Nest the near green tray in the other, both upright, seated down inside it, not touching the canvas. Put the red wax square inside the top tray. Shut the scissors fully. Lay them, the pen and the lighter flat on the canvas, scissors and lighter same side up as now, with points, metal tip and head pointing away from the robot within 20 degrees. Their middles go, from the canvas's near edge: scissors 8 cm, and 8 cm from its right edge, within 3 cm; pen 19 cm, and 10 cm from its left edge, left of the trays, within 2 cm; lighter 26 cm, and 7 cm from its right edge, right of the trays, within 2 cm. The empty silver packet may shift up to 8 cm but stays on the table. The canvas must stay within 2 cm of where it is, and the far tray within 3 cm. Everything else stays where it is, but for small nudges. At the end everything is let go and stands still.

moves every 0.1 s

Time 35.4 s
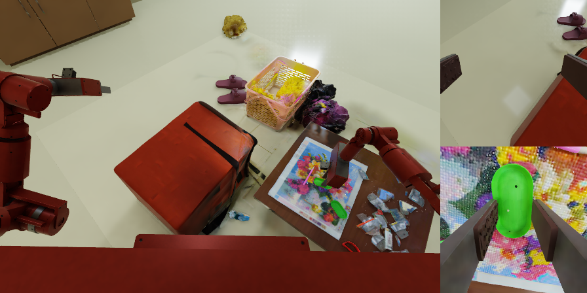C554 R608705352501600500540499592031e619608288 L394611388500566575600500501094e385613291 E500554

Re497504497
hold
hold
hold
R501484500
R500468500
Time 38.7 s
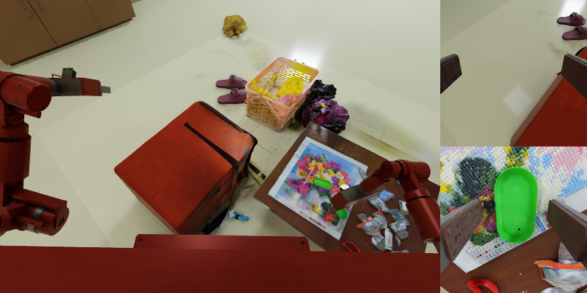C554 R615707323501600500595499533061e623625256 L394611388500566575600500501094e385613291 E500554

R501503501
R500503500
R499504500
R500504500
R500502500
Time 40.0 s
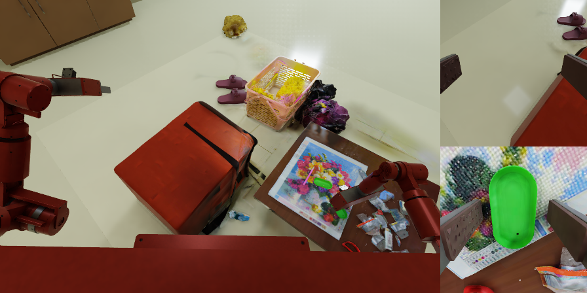C554 R615710323500600500595500532061e622625256 L394611388500566575600500501094e385613291 E500554

hold
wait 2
R500501500500500500469
R500501500500500499469
R500493500500500499484
R500486500500500500491
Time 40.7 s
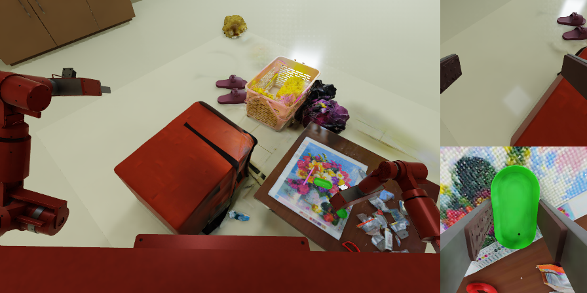C554 R615709323500600500595500532039e622625256 L394611388500566575600500501094e385613291 E500554

R499489505500496500491
R497493511500492500491
R497496509500494500490
R497499509500493500490
R497500512500490500490
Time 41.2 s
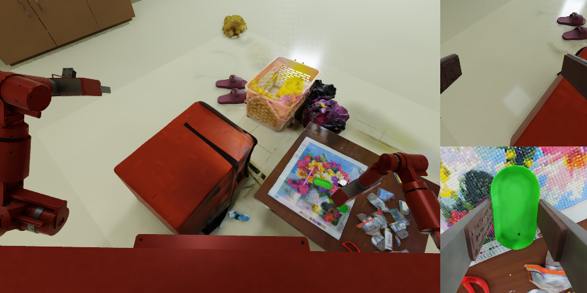C554 R614705327500600499590500544039e622624261 L394611388500566575600500501094e385613291 E500554

R496500514501489499490
R497500509501493499490
R497500508500493500490
R497501512500490500490
R496500514500489500490
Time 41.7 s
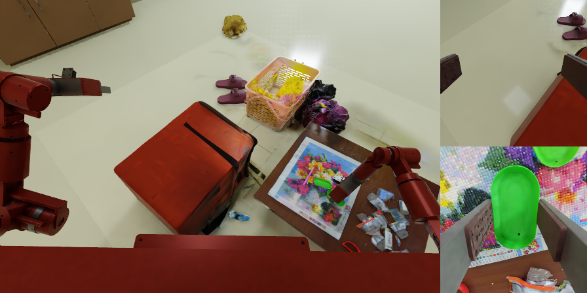C554 R613705333501600500580499560039e621622267 L394611388500566575600500501094e385613291 E500554

R497500509500493500490
R497500510500493500490
R496501512500490500490
R496500515500489500490
R498500510500493499490
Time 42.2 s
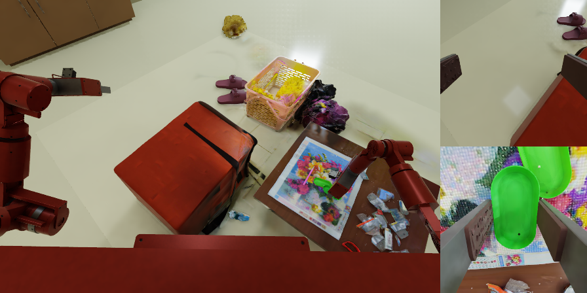C554 R611705339501600500569500572039e618619273 L394611388500566575600500501094e385613291 E500554

R497499509501494500490
R497500510500491500490
R497500510500491499490
R497500510500493500490
R498500506500495500490
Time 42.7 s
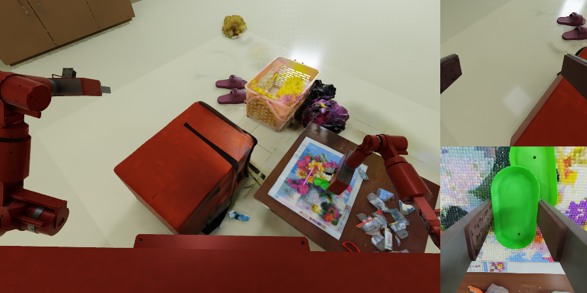C554 R610705344501600500558500581039e617617278 L394611388500566575600500501094e385613291 E500554

R498500506501495500490
R498501507500495500490
R498500507500495500490
R498499506500495500490
R498500505500496499490
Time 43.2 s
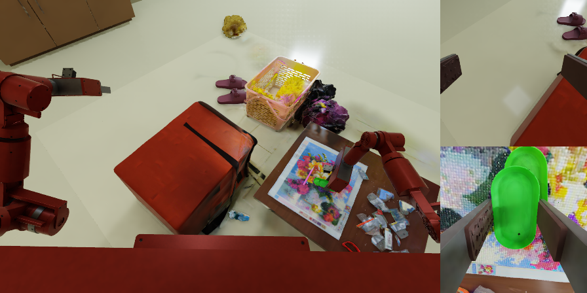C554 R609704347500600500550500586039e615615281 L394611388500566575600500501094e385613291 E500554

R498501505500496499490
R499501505500497500490
R499500504500497500490
R499500503
R500501503500498500490
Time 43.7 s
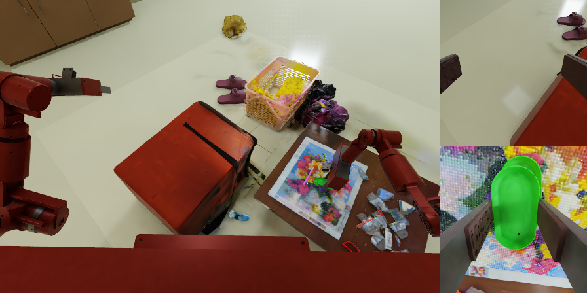C554 R608705349501600500545500589039e614614284 L394611388500566575600500501094e385613291 E500554

R500502503500497500490
R499502503
R499502503500498500490
R499502504500497500490
R499502504501497499490
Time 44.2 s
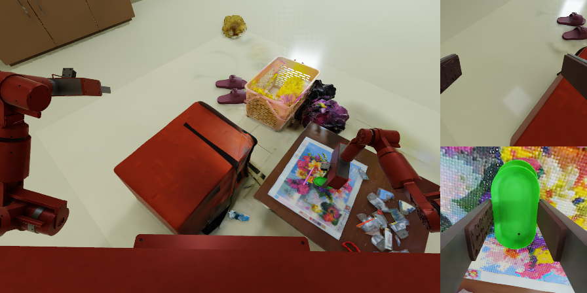C554 R608706350501600500541500591039e612613286 L394611388500566575600500501094e385613291 E500554

R499502504501497499490
R499502503500497500490
R499502502
hold
hold
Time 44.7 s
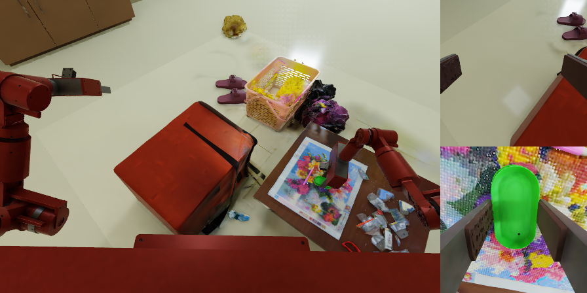C554 R607706352501600500538500592039e612612287 L394611388500566575600500501094e385613291 E500554

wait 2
R500502500
R499503499500499500490
R498503499
R499502500
R500502500
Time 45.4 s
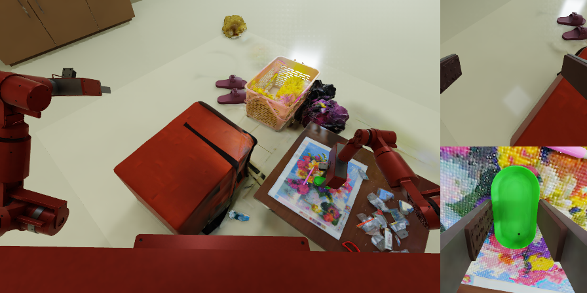C554 R607707352501600500537499593039e611612287 L394611388500566575600500501094e385613291 E500554

R500503500
R500502500
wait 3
R499501500
R499502499499499500490
hold
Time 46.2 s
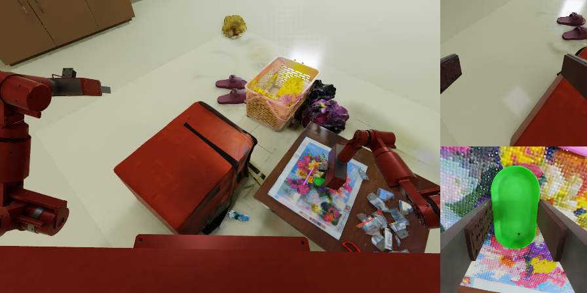C554 R607708351501600499537500593039e611612287 L394611388500566575600500501094e385613291 E500554

hold
hold
hold
R500500501501500500519
R500500500501500499519
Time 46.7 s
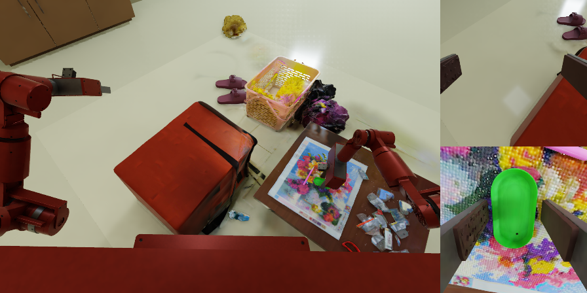C554 R606708352501600500536500593053e611612287 L394611388500566575600500501094e385613291 E500554

R500487500500500499508
R500474500
R501484500
R501497499
hold
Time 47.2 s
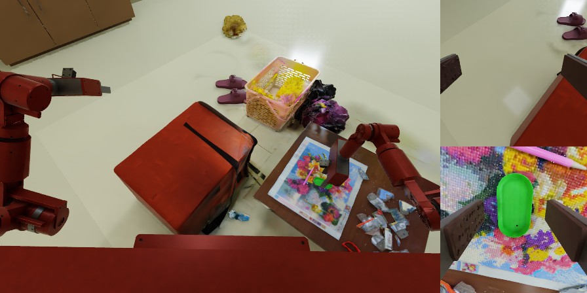C554 R606701352501600500536500593057e613612286 L394611388500566575600500501094e385613291 E500554

hold
hold
R502501501501501500500e502501498
R506500501502503500500e504501497
R511500501502506499500e507502495
R516501502503509498500e510501495
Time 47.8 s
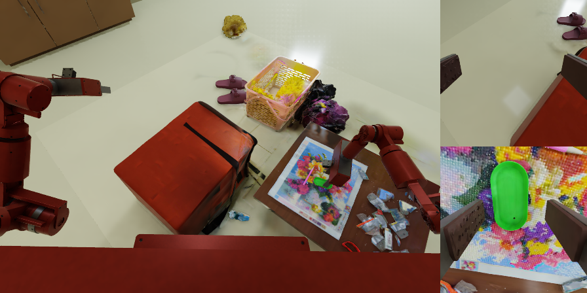C554 R610701352502600502542497591057e615613284 L394611388500566575600500501094e385613291 E500554

R520501503504511498500e514501492
R524501501505512498500e517501490
R527500501505514498500e520502488
R529500499506516498500e521500487
R530499497507517498500e524501483
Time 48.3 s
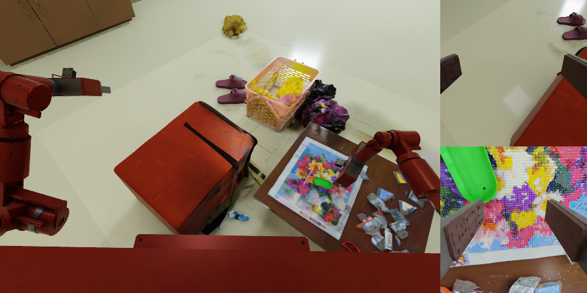C554 R623701352508599511565486575057e625613278 L394611388500566575600500501094e385613291 E500554

R532500494506518499500e525499482
R531500492506519500500e526497481
R530500489507519500500e527497479
R529500486506519501500e527496477
R527501482506519502500e527494476
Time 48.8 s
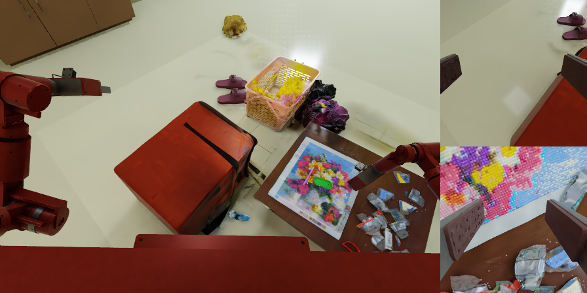C554 R639701347513597520588480544057e639611267 L394611388500566575600500501094e385613291 E500554

R524501479506519502500e527492475
R523502475504519503500e526490475
R520503472503519504500e524489475
R517503470503519504500e523488474
R514503467503518504500e522486474
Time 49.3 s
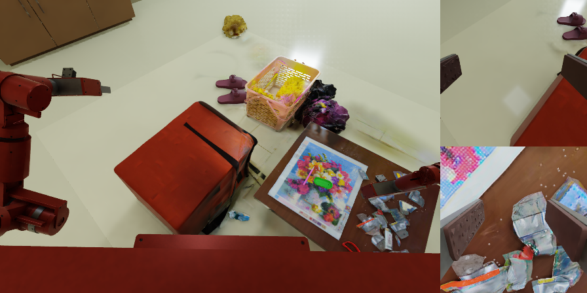C554 R649702333514596523598484507057e652606253 L394611388500566575600500501094e385613291 E500554

R512503465502518505500e521485475
R511503464500518506500e518485476
R508503464500517505500e516485478
R506503464500516505500e515484479
R505502465499514505500e513485480
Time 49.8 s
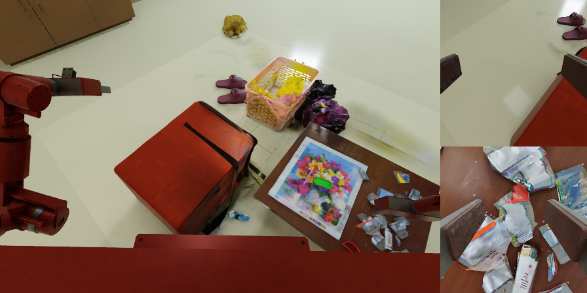C554 R653703314511597520597494475057e660597241 L394611388500566575600500501094e385613291 E500554

R504501467499513504500e511486483
R502501470499512504500e509487486
R502501474498511503500e507490488
R501501479498508502500e505492491
R499501485499506502500e504494493
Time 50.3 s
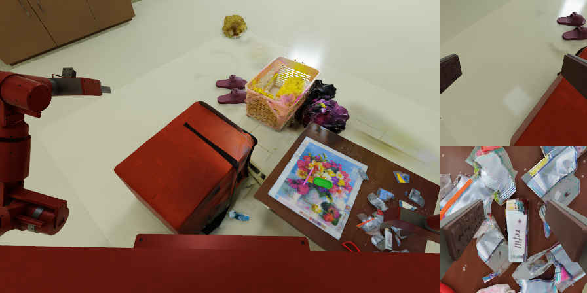C554 R654704301509598516590499456057e664592234 L394611388500566575600500501094e385613291 E500554

R500500491500503501500e502496496
R499500496e501498498
hold
hold
hold
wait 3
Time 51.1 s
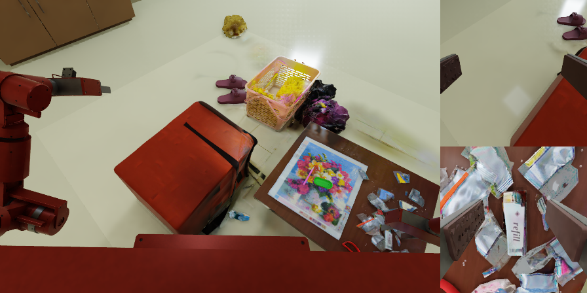C554 R654704299509598516589500455057e665591233 L394611388500566575600500501094e385613291 E500554

R499502500500500501476
R499503500499500501476
R499504500499500500490
R498504499e495510494
R498504500e494511493
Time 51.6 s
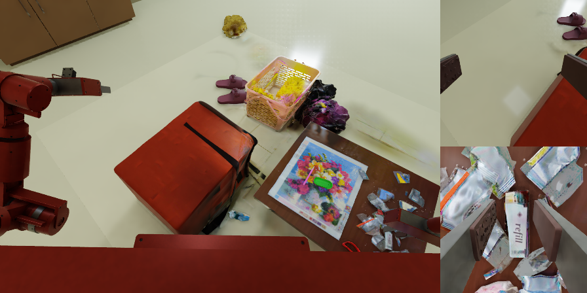C554 R653705299508598515589500454034e664593233 L394611388500566575600500501094e385613291 E500554

R498503500
R499503499
R500503500
R500502500
hold
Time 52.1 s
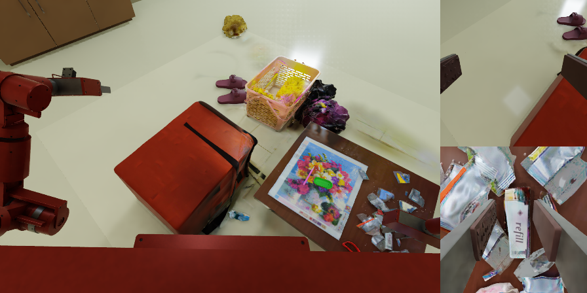C554 R653706299508599515589500454034e663594232 L394611388500566575600500501094e385613291 E500554

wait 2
R501502500500499500500
R503503500501498500500
R502502500
R501502500
R500503500
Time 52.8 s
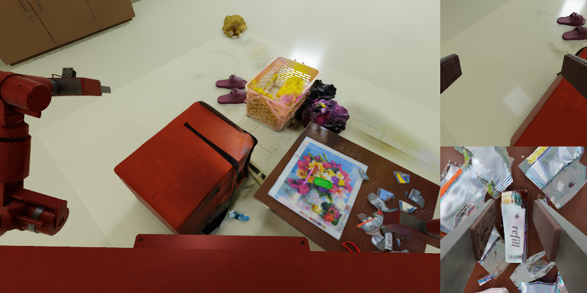C554 R654707299508598516590500456034e663594232 L394611388500566575600500501094e385613291 E500554

R500503500e496507497
R500503500e496507497
R499504499
R499503500
R500503500
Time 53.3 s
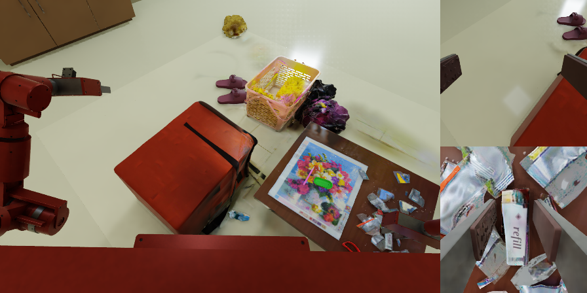C554 R654709299508598516590500456034e662596231 L394611388500566575600500501094e385613291 E500554

R500503500
R500503500
R500503500
R500503500
R500502500
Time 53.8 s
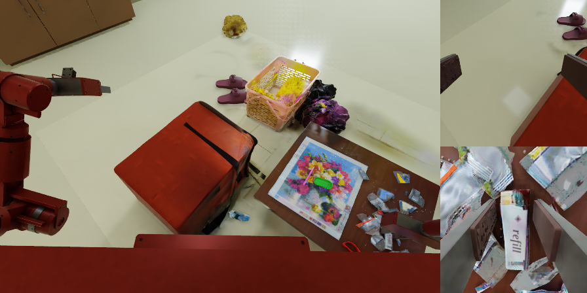C554 R654710299508598516590500456034e661597232 L394611388500566575600500501094e385613291 E500554

hold
hold
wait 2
R500501500500500500478
R500501500500500500478
R500480500500500500489
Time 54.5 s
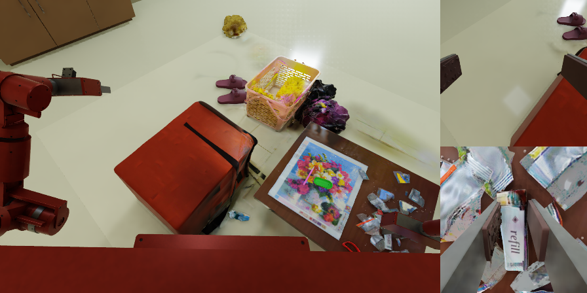C554 R654709299508598516590500456023e661597231 L394611388500566575600500501094e385613291 E500554

R500460500500500500489
R501474500500500499489
R502494500
hold
hold
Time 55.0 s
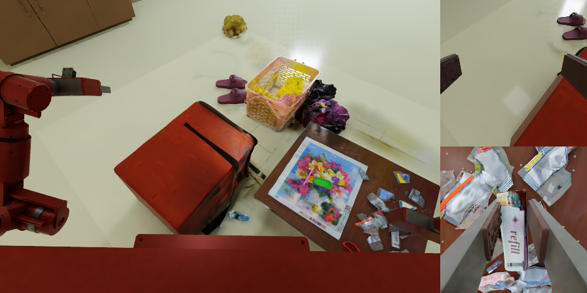C554 R654700299508598516590500456023e664592230 L394611388500566575600500501094e385613291 E500554

hold
R501501506e499503503
R504502521502502499490e495510509
R508502540505503498490e490518517
R509501555507504497490e484523526
R509501564507506497490e478527535
